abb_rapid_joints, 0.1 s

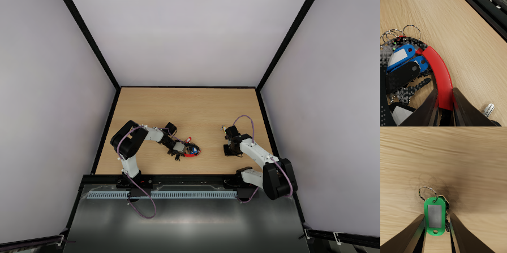R joints 18 67 31 -48 3 13, 171 -258 31, 13 -2 -99, 8 -100 3, 27. L joints -35 106 44 -16 51 74, 169 28 14, -34 -69 -63, -91 42 2, 17. Camera -169 -7 950, 50 0 -87, 0 -100 0
T_ROB_R: MoveAbsJ [17.7,67.2,31.0,-47.6,3.2,12.8], vmax, fine, tool0;
T_ROB_R: g_MoveTo 26.6;
T_ROB_L: MoveAbsJ [-34.6,106.0,43.9,-16.4,50.6,73.9], vmax, fine, tool0;
T_ROB_L: g_MoveTo 16.5;

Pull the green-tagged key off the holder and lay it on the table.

T_ROB_R: MoveAbsJ [17.4,69.5,29.5,-41.1,1.7,10.3], vmax, fine, tool0;
T_ROB_R: g_MoveTo 0.0;
T_ROB_L: MoveAbsJ [-34.6,106.3,44.3,-16.6,50.4,74.4], vmax, fine, tool0;
T_ROB_L: g_MoveTo 0.0;
